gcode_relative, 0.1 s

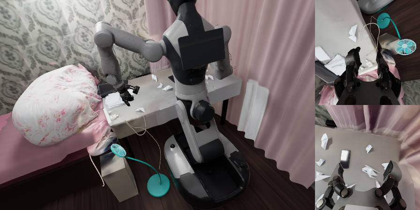R 454 -249 234, 80 10 -59, 14 -99 2, 121. L 92 463 165, -5 -21 -98, -88 47 -5, 44. Camera -968 505 915, 76 -18 -62, -34 -93 -14

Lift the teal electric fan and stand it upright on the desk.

T2 G91 G1 X-19.9 Y9.3 Z-19.7 A2.7 B-1.8 C3.2 S50.7
